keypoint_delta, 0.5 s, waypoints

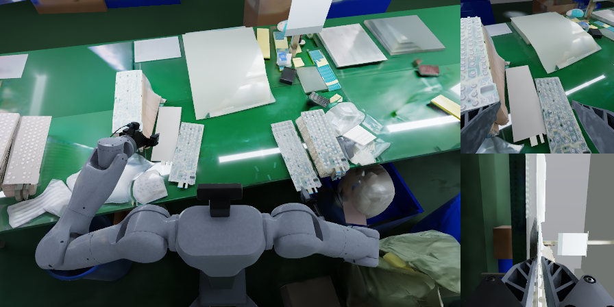R 361 1200 519, -24 0 97, 0 -100 0, 5. L -313 934 641, 22 60 77, 97 -3 -25, 83. Camera 1216, 2 86 51, 100 -2 0

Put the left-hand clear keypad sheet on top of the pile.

R499501500500517501500482501
